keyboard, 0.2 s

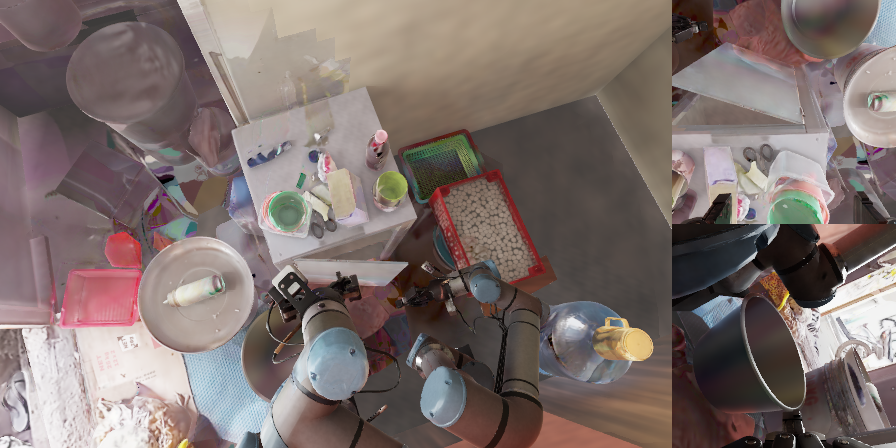R 213 1336 96, -89 36 -29, -43 -86 26, 0. L -37 797 96, -14 88 45, -96 0 -29, 88. Camera 1705, 0 96 26, 100 0 0

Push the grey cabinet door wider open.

R> d5 r7 w7 i1 j1
